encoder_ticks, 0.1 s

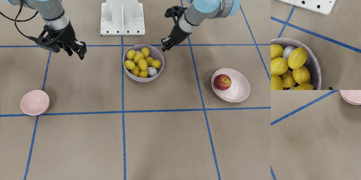R joints 34 -69 119 -95 112 93, 387 -206 170, 6 9 -99, -44 -89 -10, 56. L joints -32 -103 -116 -105 -122 84, 319 209 123, -11 -25 -96, -40 90 -19, 23. Camera 851 -3 802, -42 6 -91, 5 100 5
2437,1264,3408,970,3320,3107,56,1687,872,732,850,660,3009,23

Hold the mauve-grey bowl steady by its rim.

2437,1264,3408,970,3320,3107,56,1712,866,782,789,681,2983,24
